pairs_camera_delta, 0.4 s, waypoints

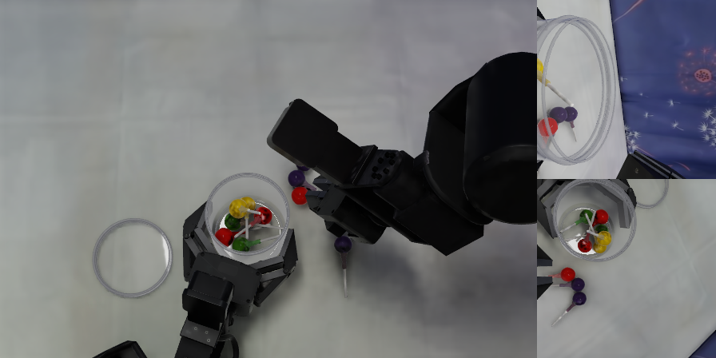R 62 16 752, -32 0 95, 51 -84 18, 10. L -20 43 834, 32 -84 44, 94 32 -9, 99. Camera 862, 0 -29 -96

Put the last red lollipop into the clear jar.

R: position x=+54 y=+25 z=+71 rotation rx=+0.4 ry=-11.1 rz=-3.6 grip=-1 | L: position x=+0 y=+0 z=+0 grip=-19
